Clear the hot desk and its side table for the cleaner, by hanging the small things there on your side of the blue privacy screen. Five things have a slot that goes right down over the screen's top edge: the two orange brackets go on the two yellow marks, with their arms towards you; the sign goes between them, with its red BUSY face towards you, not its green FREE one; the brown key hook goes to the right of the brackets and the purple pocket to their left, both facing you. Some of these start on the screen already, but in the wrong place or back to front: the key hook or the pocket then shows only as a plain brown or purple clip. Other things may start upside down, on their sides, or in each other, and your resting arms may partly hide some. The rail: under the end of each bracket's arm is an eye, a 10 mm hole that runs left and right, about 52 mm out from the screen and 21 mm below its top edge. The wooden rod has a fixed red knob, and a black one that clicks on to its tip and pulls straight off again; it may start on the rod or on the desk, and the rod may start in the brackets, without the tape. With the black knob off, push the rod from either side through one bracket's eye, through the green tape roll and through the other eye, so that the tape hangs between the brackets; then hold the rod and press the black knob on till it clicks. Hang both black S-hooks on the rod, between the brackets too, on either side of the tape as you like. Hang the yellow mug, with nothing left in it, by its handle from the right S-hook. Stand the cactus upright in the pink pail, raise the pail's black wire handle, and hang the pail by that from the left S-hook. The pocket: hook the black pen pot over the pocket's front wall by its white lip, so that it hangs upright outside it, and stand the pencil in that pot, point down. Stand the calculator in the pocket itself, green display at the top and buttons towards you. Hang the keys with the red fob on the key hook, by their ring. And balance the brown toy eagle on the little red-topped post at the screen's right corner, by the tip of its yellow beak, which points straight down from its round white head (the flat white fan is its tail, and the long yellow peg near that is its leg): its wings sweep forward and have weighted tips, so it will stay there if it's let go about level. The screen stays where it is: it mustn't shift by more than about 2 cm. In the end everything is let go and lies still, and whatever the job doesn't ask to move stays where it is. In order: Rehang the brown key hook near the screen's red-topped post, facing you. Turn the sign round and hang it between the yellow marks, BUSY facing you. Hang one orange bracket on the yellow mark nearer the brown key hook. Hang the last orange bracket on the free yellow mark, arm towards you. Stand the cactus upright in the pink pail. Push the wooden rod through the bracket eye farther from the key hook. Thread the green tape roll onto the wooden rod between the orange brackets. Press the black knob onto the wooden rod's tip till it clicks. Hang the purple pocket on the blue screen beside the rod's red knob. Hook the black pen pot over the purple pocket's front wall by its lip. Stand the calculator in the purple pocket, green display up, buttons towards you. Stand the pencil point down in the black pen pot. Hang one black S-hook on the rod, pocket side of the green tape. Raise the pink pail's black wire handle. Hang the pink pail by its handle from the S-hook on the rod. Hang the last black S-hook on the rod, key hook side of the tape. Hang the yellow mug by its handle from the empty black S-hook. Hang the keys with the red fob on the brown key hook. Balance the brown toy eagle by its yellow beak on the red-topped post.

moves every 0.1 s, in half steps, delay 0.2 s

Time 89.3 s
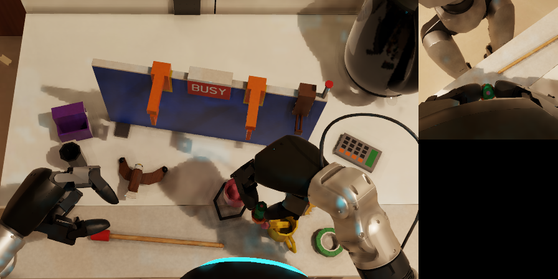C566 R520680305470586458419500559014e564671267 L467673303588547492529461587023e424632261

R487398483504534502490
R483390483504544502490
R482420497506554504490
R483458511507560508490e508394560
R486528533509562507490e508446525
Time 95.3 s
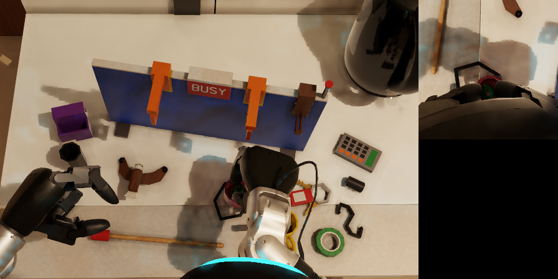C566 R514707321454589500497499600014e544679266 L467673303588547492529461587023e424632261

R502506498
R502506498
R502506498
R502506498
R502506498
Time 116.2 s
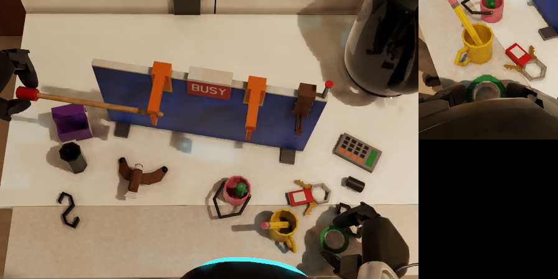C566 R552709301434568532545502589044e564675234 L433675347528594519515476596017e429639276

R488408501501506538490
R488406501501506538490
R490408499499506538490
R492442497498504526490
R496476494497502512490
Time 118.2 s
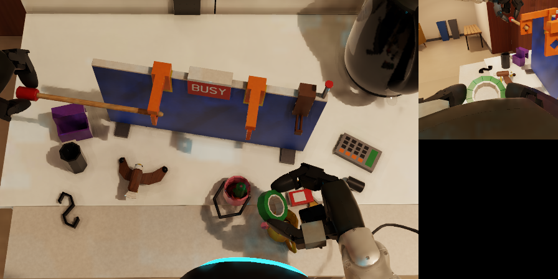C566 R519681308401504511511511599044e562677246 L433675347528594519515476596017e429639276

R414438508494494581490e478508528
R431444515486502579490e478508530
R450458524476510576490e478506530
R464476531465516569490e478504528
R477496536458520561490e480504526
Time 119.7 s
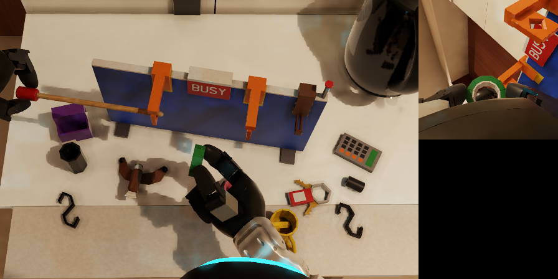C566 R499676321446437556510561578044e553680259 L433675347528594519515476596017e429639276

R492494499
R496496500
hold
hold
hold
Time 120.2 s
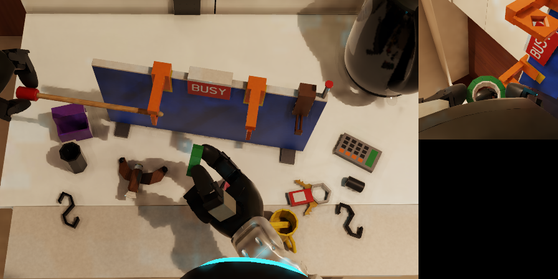C566 R498675321447437556510561578044e553680259 L433675347528594519515476596017e429639276

hold
R503500520500506500490
R507500542500510500490
R512502555498514500490
R516504557498514500490
R514504549498510500490
R513502545500506500490
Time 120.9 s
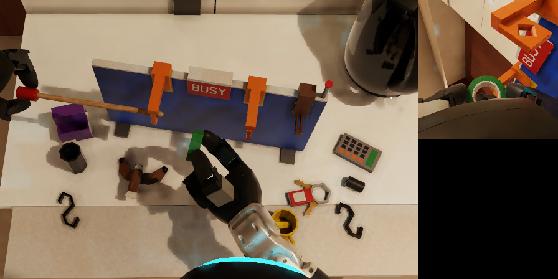C566 R498675329450437559514562578044e550679263 L433675347528594519515476596017e429639276

R511502535
R508502527
R505502516 L518500499
R503500508 L536500495500502500490
R502498504 L550500492
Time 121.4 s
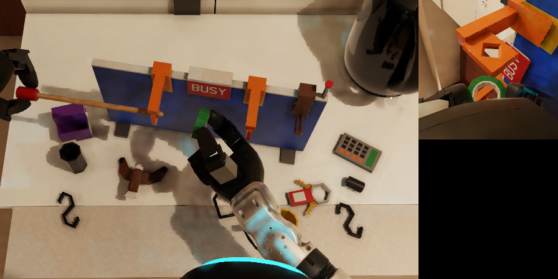C566 R500676336451437561516562577044e549677268 L433675347528594519515476596017e429639276

R502496504 L554500492
R502494504 L550500492
R502496502 L546500495
L540500495
L536498495
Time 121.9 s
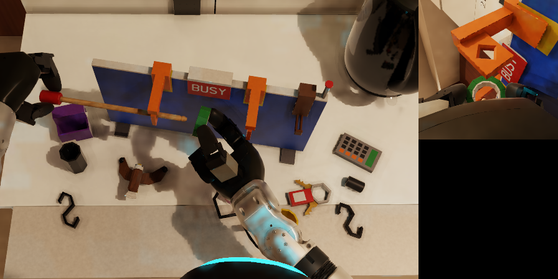C566 R500676336452437561516562577044e548677268 L443675346528594519516476596017e428638275

L538498495
L540498495
L544496495
L546498497
L542498497
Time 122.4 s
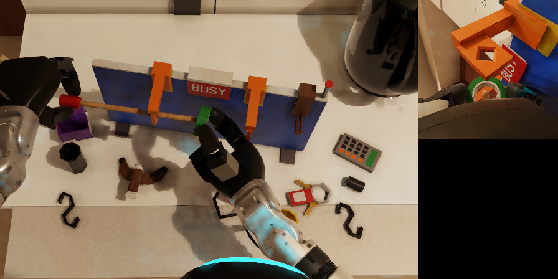C566 R500675337452437561516562577044e548677268 L451675344528594519515476596017e428638275

L528498498
L524498498
L524498498
L524498498
L524498498
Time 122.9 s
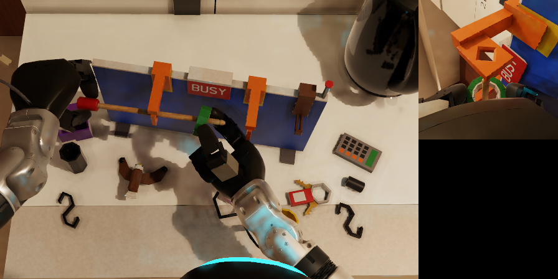C566 R500675337452437561516562577044e548677268 L456675344528594519514476596017e429638276

L524498498
L524498498
L518500499
L514500501
L510498501
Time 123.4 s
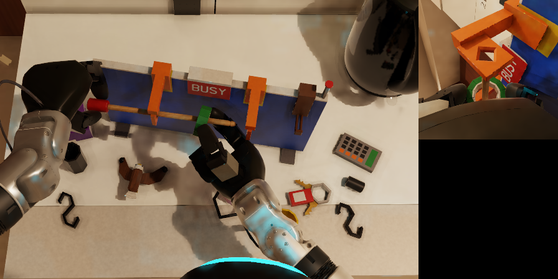C566 R500675337452437561516562577044e548677268 L460675343528594519514477596017e430639277

L508498501
L508498501
L506498502
L506498502
L504498500
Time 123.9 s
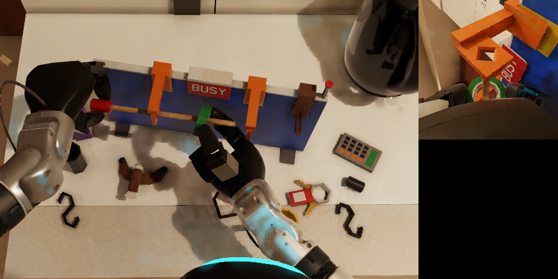C566 R500675337452437561516562577044e548677268 L461675343529594519514476596017e430639278

hold
hold
hold
hold
hold
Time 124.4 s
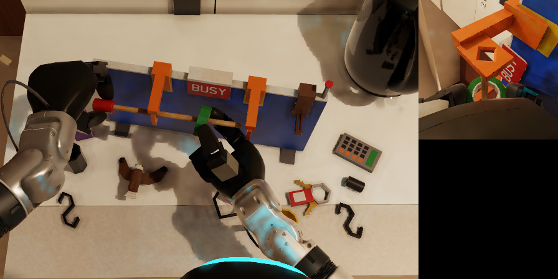C566 R500675337452437561516562577044e548677268 L461675343529594519515476596017e430639278

L498500500500500502490
hold
L500502500500500504490
L508500497
L514500497
L520502497
L520502499
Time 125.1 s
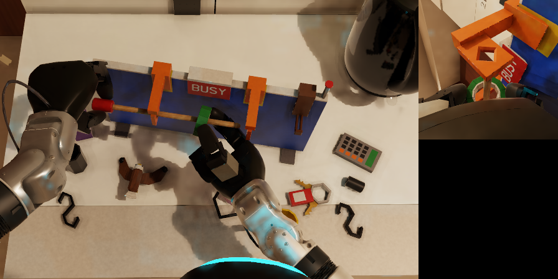C566 R500675337452437561516562577044e548677268 L462675343527594519515476596017e430639278

L514500499
L512500499
L514500497
L518500497
L514500497
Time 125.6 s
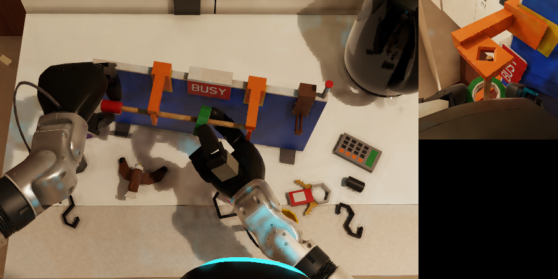C566 R500675337452437561516562577044e548677268 L465675342527594519515476596017e431640280

L508502499
hold
hold
hold
hold
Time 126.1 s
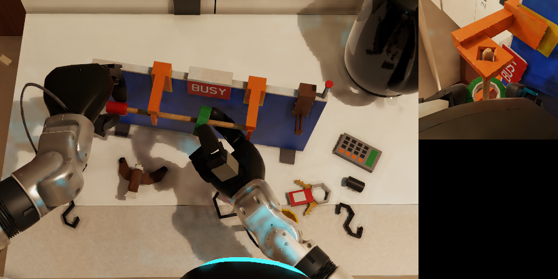C566 R500675337452437561516562577044e548677268 L466675342527594519515476596017e432641280

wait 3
L514500499
L526500496
L532500494
L534500493
R500506500 L522500494
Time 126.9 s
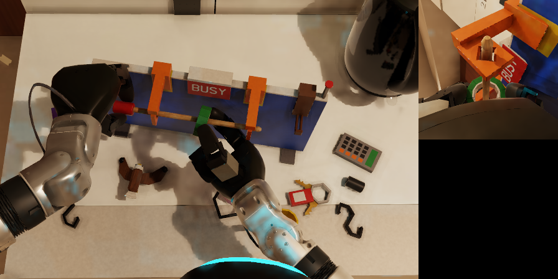C566 R500675337452437561516562577044e548677268 L469675342527594519516476596017e433641282

R500512500 L508500497
R500512500500500500520
R500510500498502500520
R500506500498502500514
R500506500498500498510
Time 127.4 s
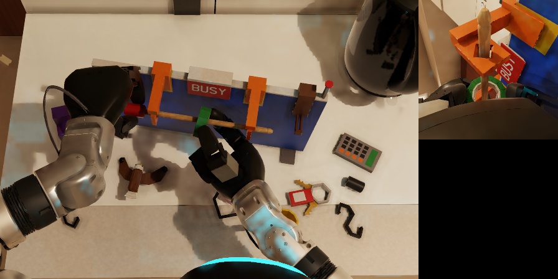C566 R500676337452436560515561577049e548677268 L473675341527594519515476596017e434642284

R500506500500500498508
R500506500500500498507
R500504500500500498506
R500502500500500500505
R500500500500500500505
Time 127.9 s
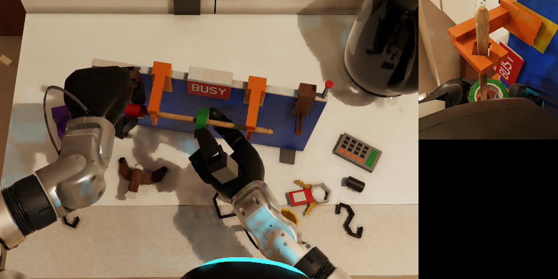C566 R500677336452437561516562577054e548677268 L473675341527594519515476596017e434642284

R514502497500500500505
R529502492500500500505
R535500487500498498500
R535496485
R529496484499494488500
R529500482496492476500
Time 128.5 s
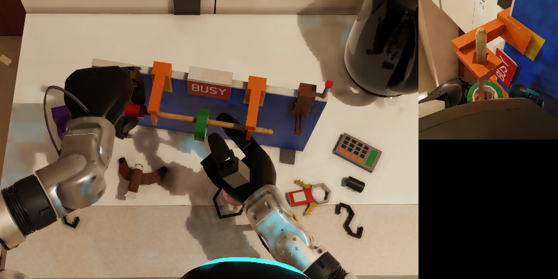C566 R506678335450438561517561577055e554676266 L473675341527594519516476596016e434642284

R532502478493488462496
R538506473493486456500
R552514470490486453493
R552514470490484453494
R564520471490484451491
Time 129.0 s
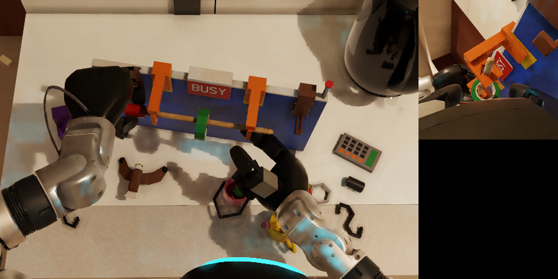C566 R514680330432455559528558576054e564672263 L473675341527594519516476596016e434642284

R572524473490484449492
R595530477492484440488
R601534478491480436491
R613546482491478427489
R623556487490478421492
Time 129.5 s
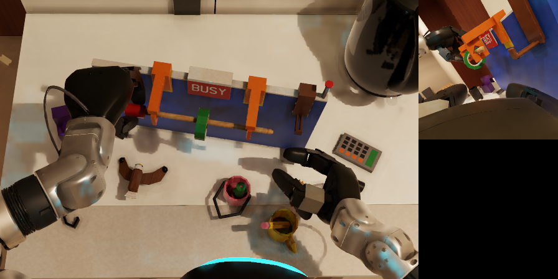C566 R531687323414493551541550576043e577660260 L473675341527594519516476596016e434642284

R620558495490480423495
R612556502491484427500
R599552509491486428500
R595550513493486426500
R580548518493486428500
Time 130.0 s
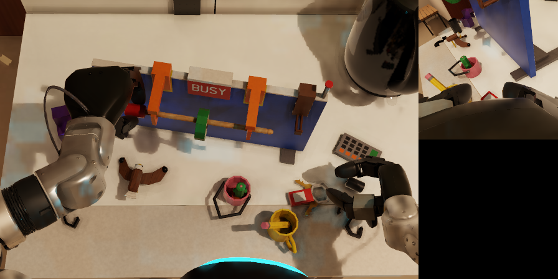C566 R553699321416543533548531582035e581651261 L473675341527594519516476596016e434642284

R570546519493486428500
R554536522493490434500
R542530521496492440500
R535514515497498462500
R527502510501502480500
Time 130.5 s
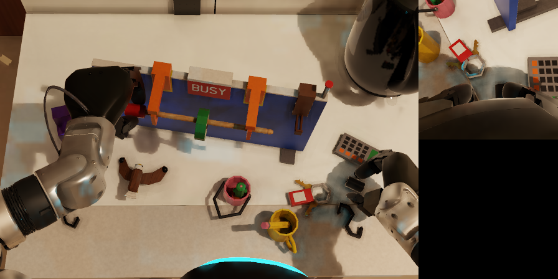C566 R563710323442579518546514588035e577652269 L473675341527594519516476596016e434642284

R527492508503506490500
R519490509504504494500
R517490509504504496500
R515488509504504496500
R513490509
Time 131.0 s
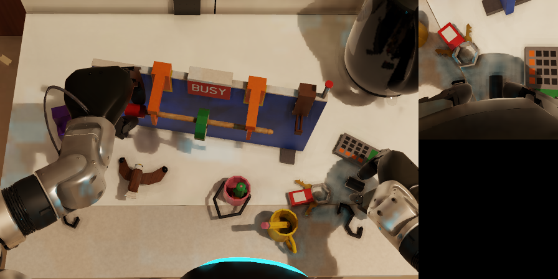C566 R566712324451586515546510588035e575653271 L473675341527594519516476596016e434642284

R511492507
R506496504
hold
hold
hold
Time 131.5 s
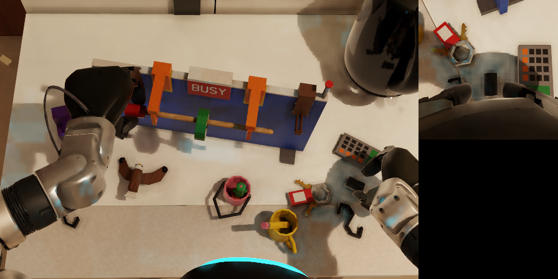C566 R567711325453587517547508588035e575653272 L473675341527594519516476596016e434642284

hold
R498514502
R494526502
R492532503
R494532498
R496528498
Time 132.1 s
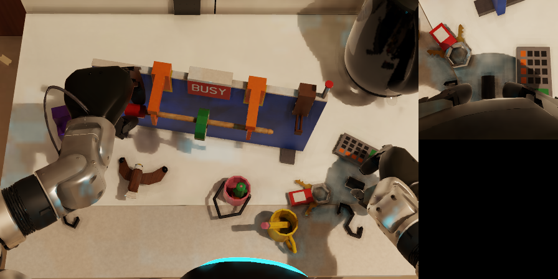C566 R566714326453586518547508588035e574655272 L473675341527594519516476596016e434642284

R496526496
R496518496498498500475
R498512494498498500475
R498508494498498500483
R496508494498498500494
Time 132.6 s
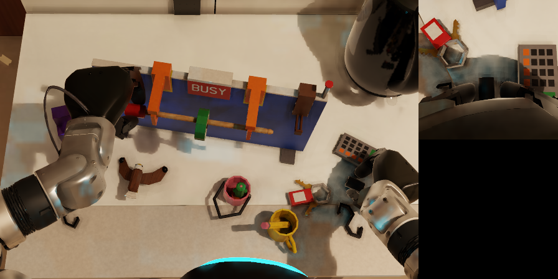C566 R566717326453586518547507588017e572657273 L473675341527594519516476596016e434642284

R496508494498498500494
R496508494498498500494
R493486488504496500490
R493464484510496497490
R478434478525490492490
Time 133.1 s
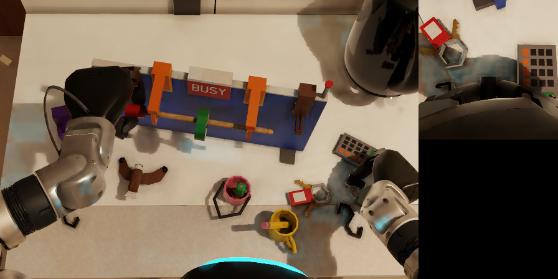C566 R567717326454587519547506588017e573656272 L473675341527594519516476596016e434642284

R458414479539486491490
R430398481547480490490
R415388490549478490490
R416394500547480490490
R424408504541484491490
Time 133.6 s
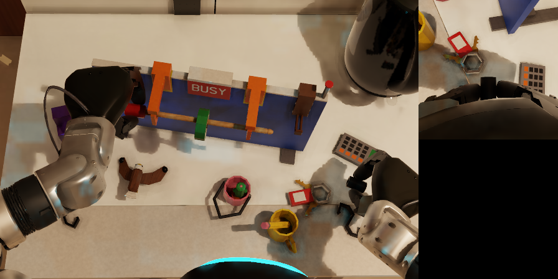C566 R561703322459584534538482591017e579652266 L473675341527594519516476596016e434642284

R427418513539486491490
R425420522541484489490
R430430529541486489490
R434438533543486487490
R454458526533490489490
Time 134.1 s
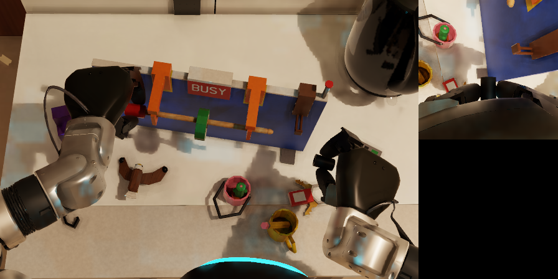C566 R542683326459572555523449583017e576654269 L473675341527594519516476596016e434642284

R475474518521494490490e481524507
R487486513516496493490e486524499
R489484515516498495490
R491482515516498497490
R487488511512496497490
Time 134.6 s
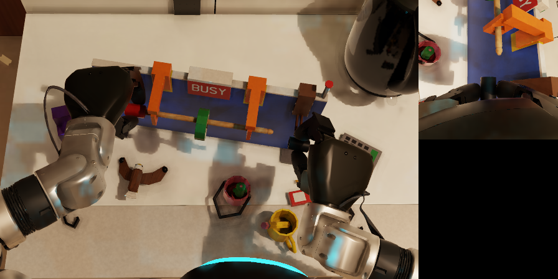C566 R535679330460565564514435575017e571658273 L473675341527594519516476596016e434642284

R487488511512496499490
R485488511512496499490
R491490509508498499490e492512499
R492488505506498500490e494510496
R498488504
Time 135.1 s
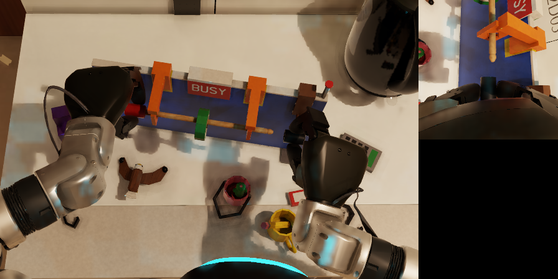C566 R533679331459563566512432572017e570659274 L473675341527594519516476596016e434642284

R498488502
R496490500
R496490500
R496494500
R498496500
